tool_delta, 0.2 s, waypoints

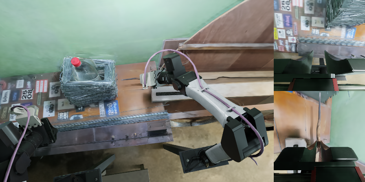R 74 711 298, -67 69 27, -12 -46 88, 14. L -362 633 26, -12 80 58, 98 -1 21, 43. Camera 814, 0 95 30, 100 0 0

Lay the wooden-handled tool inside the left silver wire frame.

R540481468491513461486 L518573493478505530501
